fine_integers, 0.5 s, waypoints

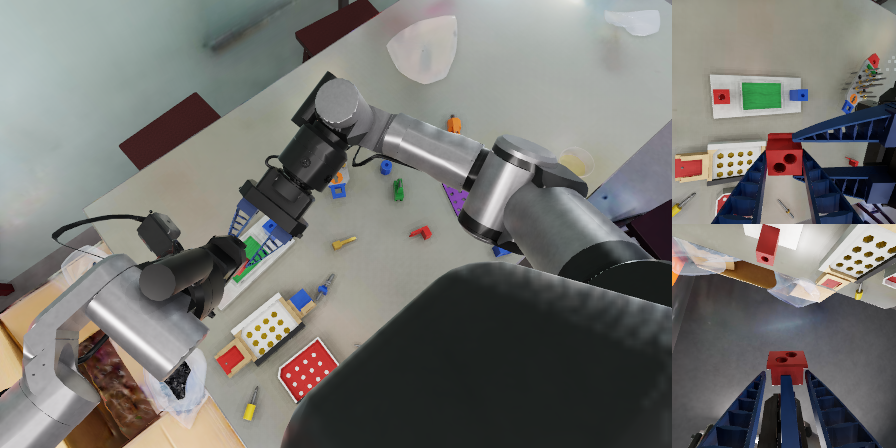R 402 -20 211, -11 91 -40, -94 -22 -24, 39. L 397 1 207, 30 -34 -89, 11 -92 38, 32. Camera 142 -1 886, 28 -23 -93, -64 -76 0
40222,-1952,21088,-17468,11742,8955,3896,39684,70,20730,27274,2309,3973,3175

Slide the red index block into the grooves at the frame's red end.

40508,-4144,21851,-17460,11782,8932,3783,39675,91,20726,27284,2307,3971,1882
